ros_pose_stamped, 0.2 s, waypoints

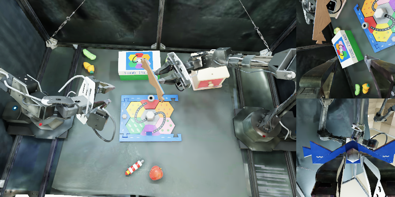R 101 0 259, -45 89 2, -89 -45 1, 22. L 11 159 281, 50 -59 -64, -59 30 -75, 47. Camera -271 19 890, 41 1 -91, 5 -100 1
right_pose: {position: {x: 0.1005, y: -0.0003, z: 0.2592}, orientation: {x: -0.594, y: 0.370, z: 0.611, w: 0.369}}
right_gripper: {position: 0.0215}
left_pose: {position: {x: 0.0110, y: 0.1588, z: 0.2814}, orientation: {x: -0.420, y: 0.801, z: -0.416, w: 0.093}}
left_gripper: {position: 0.0467}

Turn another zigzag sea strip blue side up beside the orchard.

right_pose: {position: {x: 0.1005, y: -0.0003, z: 0.2592}, orientation: {x: -0.594, y: 0.371, z: 0.611, w: 0.369}}
right_gripper: {position: 0.0000}
left_pose: {position: {x: 0.0062, y: 0.1740, z: 0.2810}, orientation: {x: -0.447, y: 0.799, z: -0.392, w: 0.090}}
left_gripper: {position: 0.0480}
